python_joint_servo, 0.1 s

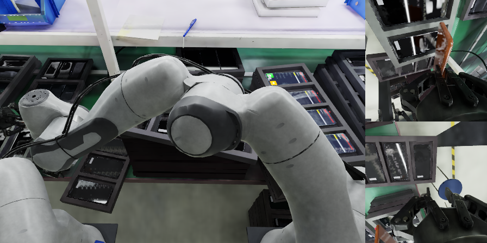R joints 49 55 27 -78 -21 134 0, 243 418 238, -9 14 -99, -97 21 11, 41. L joints -56 -77 106 -124 48 126 116, 430 603 259, 37 -50 -78, 91 2 42, 11. Camera -123 -5 991, 62 1 -79, 2 -100 0
right.servo_j([0.852, 0.961, 0.479, -1.358, -0.359, 2.337, -0.008])
right.gripper.move(0.041)
left.servo_j([-0.986, -1.347, 1.847, -2.171, 0.838, 2.205, 2.029])
left.gripper.move(0.011)

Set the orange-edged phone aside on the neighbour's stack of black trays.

right.servo_j([0.870, 0.994, 0.467, -1.301, -0.371, 2.327, -0.019])
left.servo_j([-0.994, -1.351, 1.850, -2.169, 0.847, 2.218, 2.021])
left.gripper.move(0.000)
